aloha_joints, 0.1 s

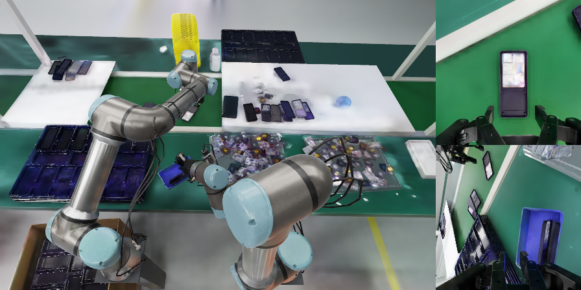R joints 119 -78 144 -203 -78 -101, 355 104 134, 53 52 -67, -47 -48 -74, 26. L joints 65 -35 51 -106 -90 1, 802 82 44, -1 0 -100, 43 90 -1, 67. Camera -161 -42 1039, 57 -2 -82, 1 -100 3
[1.136, -0.607, 0.891, -1.849, -1.579, 0.017, 0.76, 2.068, -1.365, 2.512, -3.539, -1.360, -1.764, 0.30]

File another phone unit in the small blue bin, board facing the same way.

[1.137, -0.600, 0.885, -1.852, -1.578, 0.013, 0.76, 2.068, -1.365, 2.512, -3.540, -1.360, -1.764, 0.30]
